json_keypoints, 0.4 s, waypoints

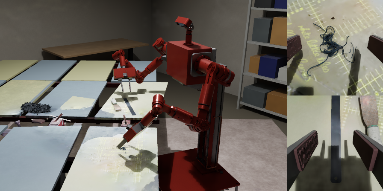R 338 -294 97, 5 57 -82, 100 -10 0, 49. L 551 366 40, 41 -50 -77, -78 -63 0, 94. Camera 946 1738 827, -32 -88 -34, -94 34 0
{"right": {"points": [332.1, -363.3, 195.2, 303.8, -291.1, 97.2, 372.9, -297.7, 97.0]}, "left": {"points": [502.4, 425.9, 131.9, 506.8, 330.5, 39.6, 595.3, 402.3, 40.0]}}

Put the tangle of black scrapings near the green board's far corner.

{"right": {"points": [330.6, -362.4, 192.2, 302.2, -290.2, 94.3, 371.4, -297.0, 93.9]}, "left": {"points": [504.3, 426.0, 114.0, 508.6, 330.6, 21.7, 597.2, 402.3, 22.0]}}
